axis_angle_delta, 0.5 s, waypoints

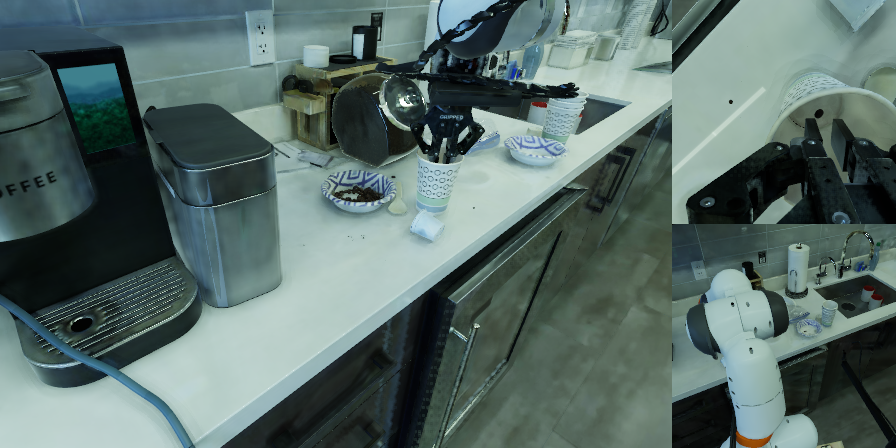R 602 68 90, 0 -1 -100, 47 88 -1, 16. Camera 91 566 404, 74 -40 -55, -46 -89 2

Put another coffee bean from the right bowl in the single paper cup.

position: 0.4 -0.7 6.7; rotation: 0.09 0.08 -0.99 3.0; gripper: 2.8
